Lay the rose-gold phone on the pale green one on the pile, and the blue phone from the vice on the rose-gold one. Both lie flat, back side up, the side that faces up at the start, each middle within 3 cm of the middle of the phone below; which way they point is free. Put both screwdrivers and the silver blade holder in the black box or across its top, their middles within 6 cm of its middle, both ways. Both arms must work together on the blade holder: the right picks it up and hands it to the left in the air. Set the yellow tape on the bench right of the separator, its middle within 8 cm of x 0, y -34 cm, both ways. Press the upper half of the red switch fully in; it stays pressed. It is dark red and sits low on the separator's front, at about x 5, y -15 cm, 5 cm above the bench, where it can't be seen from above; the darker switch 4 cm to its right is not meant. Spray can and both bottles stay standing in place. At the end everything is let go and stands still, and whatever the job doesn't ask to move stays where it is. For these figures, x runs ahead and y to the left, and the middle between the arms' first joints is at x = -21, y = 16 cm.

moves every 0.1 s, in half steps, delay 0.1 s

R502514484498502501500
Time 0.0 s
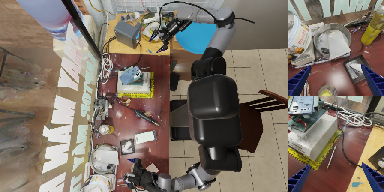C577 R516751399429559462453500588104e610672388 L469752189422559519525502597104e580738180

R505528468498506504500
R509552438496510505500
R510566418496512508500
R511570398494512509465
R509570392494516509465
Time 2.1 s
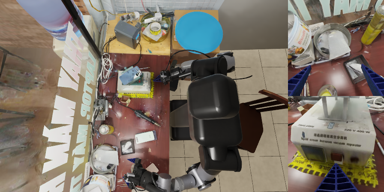C577 R518797348411543484482500598000e629718352 L469752189422559519525502597104e580738180

R483500497
R483500497
R489500498
R493498497
R494496499
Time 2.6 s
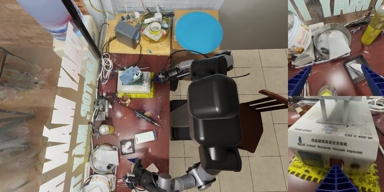C577 R515797348411543484482500598000e627719354 L469752189422559519525502597104e581738180

R494496499
R494496499
R494498499
R494498499
R494496499
R494496499
R494496499
R494496499
R494496499
R494498499
R512494499 L516518492500490493500
R528492498 L534536482499478488500
R536496500 L563564475498464479500
R530496502 L581584467498454472500
R516496502 L592590465503452472492
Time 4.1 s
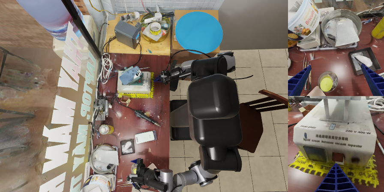C577 R520796347411543483482500598000e630717351 L478762183427568502504502600104e586740185

R506498501 L595590462507452471492
L596596460509450470488e538502525
L593598459509448470492e531498513
L586600464512450471500
L576596470515452473500
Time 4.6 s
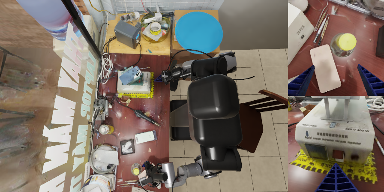C577 R521796347411543484482500598000e631716350 L501786172452585478459500591089e594742193

L555572478513464479500e500498493
L533548485508476487500e500492476
L516524492503490493500
L509510499
hold
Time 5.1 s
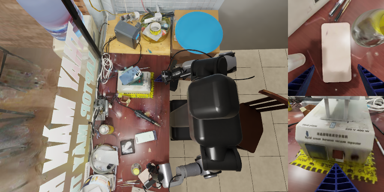C577 R521796347411543484482500598000e631716350 L512799168469592476439500579089e594742193

hold
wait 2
L503518505507500493500
L508536509512500485500
L504544502507498488500
L498544497e493494483
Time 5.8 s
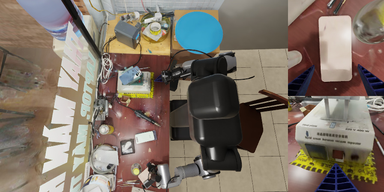C577 R521796347411543484482500598000e631716350 L513804169475595480438500579089e592742192

L497534499e501492480
L503524498
L503514501500500500460
L503506501500500500460
L502504503502500499460
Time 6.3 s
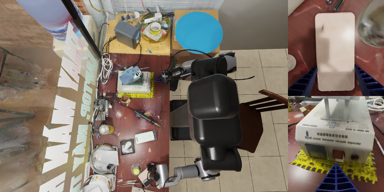C577 R521796347411543484482500598000e631716350 L512810169475595480438500578075e591742190

L504504502502500499460
L504504502502500499460
L504504502
L504504502
L504504502
L504504502
L504504502
L504504502
L504504502
L504504502
L504504502
L504504502
L504504502
L504504502
L504504502
L504504502
L510488501
L518474498
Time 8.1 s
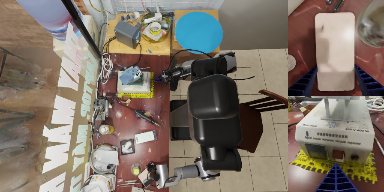C577 R521796347411543484482500598000e631716350 L513810169476595481438500578075e593741189

L524450489
L525434483
L544452504497506502490
L559474527497512502490e573476497
L561498570500518500490e577476514
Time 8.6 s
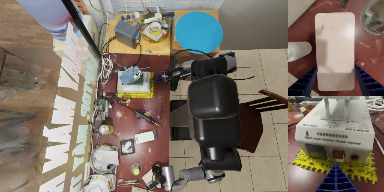C577 R521796347411542484482500598000e631716350 L522800170476595481440500580075e599739189

L550508596498522501490
L509504621501522502490
L478492628501518502490
L446480628501516504490e442530515
L440478625502516503490e422532509
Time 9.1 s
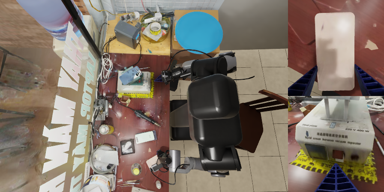C577 R521796347411543484482500598000e631716350 L527801196474595485453501588075e606739196

L434476617501518504490
L435480618501516502490
L436484608501522502490e401520521
L435486597499528503490e401508504
L449492563497524502490
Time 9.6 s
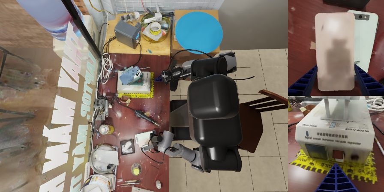C577 R521796347411542484482500598000e631716350 L513797225471595491469500595075e586746201

L461494543499520503490
L481496518501510502490e472496490
L490496507e482496488
L493496497
L494496499
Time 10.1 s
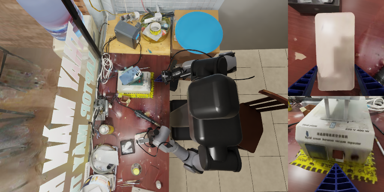C577 R521796347411542484482500598000e631716350 L507797233470595494480500598075e575746201

L494496499
L494496499
L496496498
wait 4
L500518500499500503490
L501538502497498507490
L510544501
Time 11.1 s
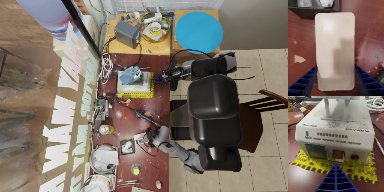C577 R521796347411542484482500598000e631716350 L505798233467594494479499598075e576746200

L508534502e500494478
L504518499500500500515e493494478
L503508501500502500515
L504502502502500499513
L504502499
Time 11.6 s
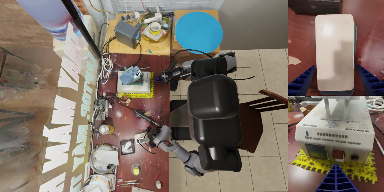C577 R521796347411542484482500598000e631716350 L506803233466594493479499598088e577745197

L504502499
L504504499
L503502501
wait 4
L502476499
L503452498
L489448455497504507500
L479462408494508509500
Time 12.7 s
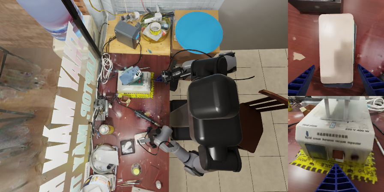C577 R521796347411542484482500598000e631716350 L507797230466594493480500598088e578743193

L479480372491506508500e523464409
L480488366491506508500
L492488359491506508483
L497484360494504509483
L504482360493504507471
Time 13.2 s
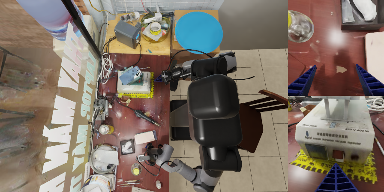C577 R521796347411542484482500598000e631716350 L503793200460591490486504599077e584734175

L508482357492504506480
L502488356492504506467
L497492355493504507476
L469510379491506508487
L445524400488508511500e479500495
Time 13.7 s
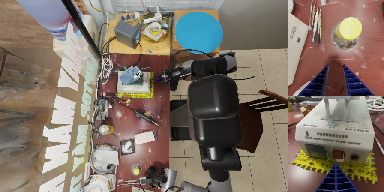C577 R521796347411542484482500598000e631716350 L501791163452587487492510599031e595719161

L444526441492506510500e470516506
L457522469497502507500
L476512490
L493504497
hold
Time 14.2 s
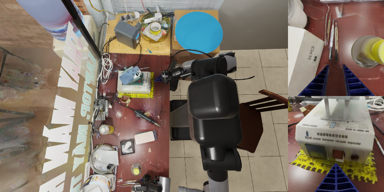C577 R521796347411542484482500598000e631716350 L492795154448584485494514599031e591720161

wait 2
L493518500498502501490
L488538496499502503489
L489544495499502503492
L488540493
L488536496
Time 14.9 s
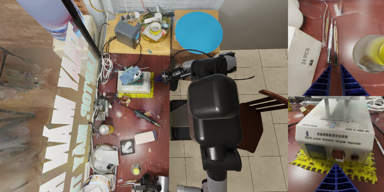C577 R521796347411542484482500598000e631716350 L490802154446583486496514599020e589723163

L487534495
L491528497
L494520499
L496512498500500500494
L497508495500500500494
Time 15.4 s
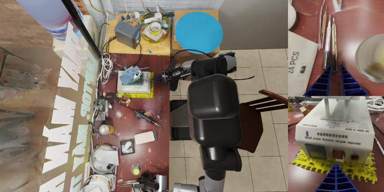C577 R521796347411542484482500598000e631716350 L488809153446583486496514599018e586726165

L498504497500500500484
L502504499500500500486
L503502501500500500493
L503502501500500500493
L503502501501500497493
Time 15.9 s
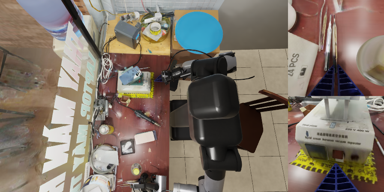C577 R521796347411542484482500598000e631716350 L487809153445583486496514599008e585726166

hold
hold
hold
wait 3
L502480499
L503458501
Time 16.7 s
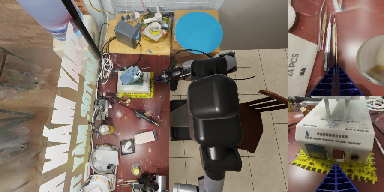C577 R521796347411542484482500598000e631716350 L488809153447583486496514599008e585725165

L493414504
L488384511
L483368526501508504493
L482368538501514502493
L476392569502528499493
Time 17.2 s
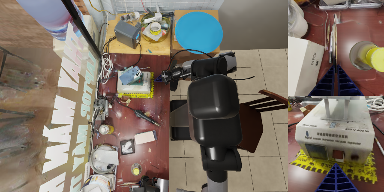C577 R521796347411542484482500598000e631716350 L489784157448585489500513599008e585716158

L470418595504540495493
L468456618506548491493
L464482626506552491493e427506506
L468512628508548490493e425528521
L465526623507540493493
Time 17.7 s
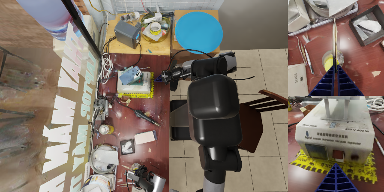C577 R521796347411542484482500598000e631716350 L483776183456589511537507593008e574711155

L469542608506534494493
L473548596505528497493
L480536567505518497493
L482522546503512498493
L486506519
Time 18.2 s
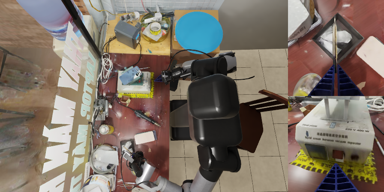C577 R521796347411542484482500598000e631716350 L478786205466591525559500580008e560719163

L494498509
L494494502
L492494503
L492494503
L492494503
L494494502
L496496501
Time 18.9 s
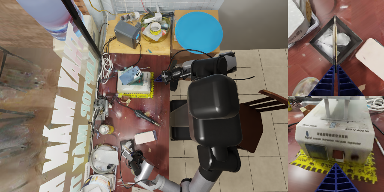C577 R521796347411542484482500598000e631716350 L478787207467591525561500580008e558720165

hold
hold
hold
L501518502
L499536503
L506548501
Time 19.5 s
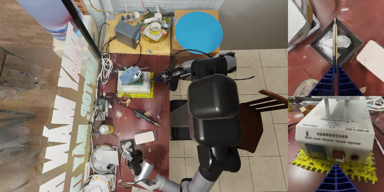C577 R521796347411542484482500598000e631716350 L476788208466590526561500580008e558721165

L504544499
L503534498
L503526498
L503516498500498500514
L503508498499498498510
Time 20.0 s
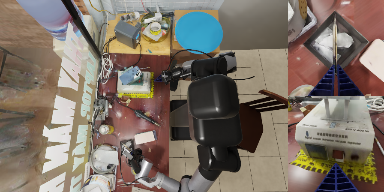C577 R521796347411542484482500598000e631716350 L476796208466590526560500580009e559724168

L503504498499500498507
hold
L502504499
L502502499
L503502501
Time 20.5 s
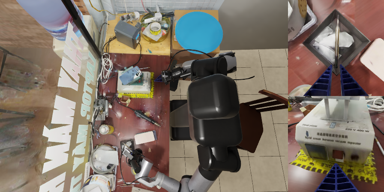C577 R521796347411542484482500598000e631716350 L477797208466591525560500580018e560723167

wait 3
L503474498
L507450496
L534458458494490506500
L568482425490480509500
L596502406487476509500
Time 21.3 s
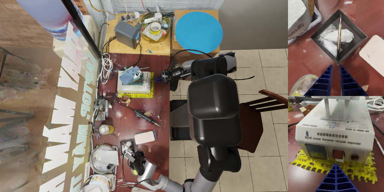C577 R521796347411542484482500598000e631716350 L482790202463590521556504583018e565720163

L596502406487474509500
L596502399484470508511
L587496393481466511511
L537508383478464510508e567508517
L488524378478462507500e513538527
